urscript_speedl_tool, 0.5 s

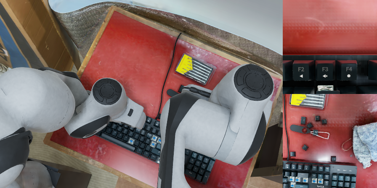R 185 863 165, -2 100 0, 94 2 -34, 78. L -85 1104 209, -1 100 -1, 91 1 -40, 14. Camera 1166, 0 97 24, 100 0 0

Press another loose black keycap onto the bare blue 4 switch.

speedl(in_tool([0.000, 0.000, 0.000, 0.00, 0.00, 0.00]), a=5) # right
rq_move(0) # right
speedl(in_tool([0.000, 0.000, 0.001, 0.00, 0.00, 0.00]), a=5) # left
rq_move(218) # left
